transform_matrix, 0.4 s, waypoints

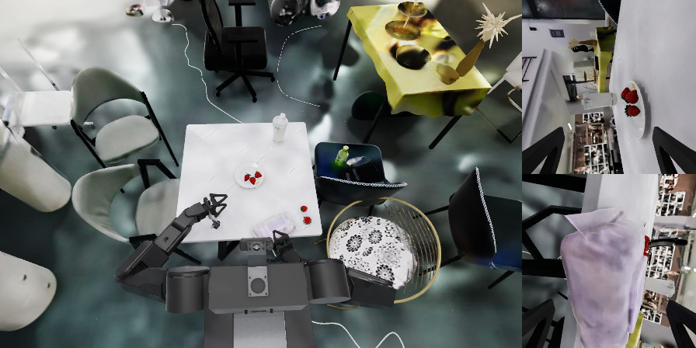R 264 -95 47, 82 40 -41, 38 16 91, 100. L 435 138 113, 48 -86 -16, -9 14 -99, 77. Camera -149 2 1307, 52 -3 -85, -4 -100 1
right matrix: -0.427 0.378 0.821 0.264 0.904 0.162 0.396 -0.095 0.016 0.911 -0.411 0.047; gripper: 0.100
left matrix: -0.874 -0.087 0.479 0.435 -0.486 0.139 -0.863 0.138 0.008 -0.987 -0.163 0.113; gripper: 0.077

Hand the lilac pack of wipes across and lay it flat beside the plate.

right matrix: -0.416 0.042 0.909 0.278 0.909 0.033 0.414 -0.097 -0.012 0.999 -0.051 0.025
left matrix: -0.883 -0.011 0.470 0.405 -0.470 0.035 -0.882 0.144 -0.007 -0.999 -0.036 0.123; gripper: 0.094
